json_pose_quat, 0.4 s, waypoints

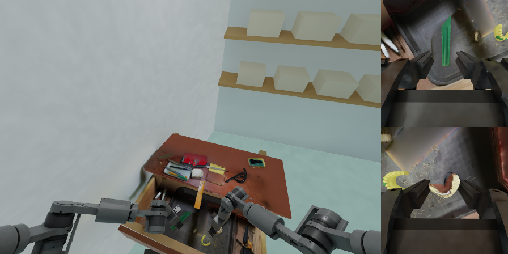R 373 -147 23, 0 0 -100, 65 -76 0, 57. L 400 87 91, 14 -11 -98, -75 -66 -3, 45. Base. Camera 108 1 1084, 71 0 -70, -1 -100 -1
{"right": {"position": [0.373, -0.147, 0.023], "rotation": [0.002, -0.938, -0.345, -0.002], "gripper": 0.057}, "left": {"position": [0.400, 0.087, 0.091], "rotation": [0.022, 0.906, -0.413, 0.085], "gripper": 0.045}, "base": [0.000, 0.000, 0.000]}

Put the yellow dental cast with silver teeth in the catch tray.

{"right": {"position": [0.376, -0.152, 0.015], "rotation": [0.002, -0.938, -0.347, 0.004], "gripper": 0.052}, "left": {"rotation": [0.020, 0.905, -0.417, 0.080], "gripper": 0.046}}
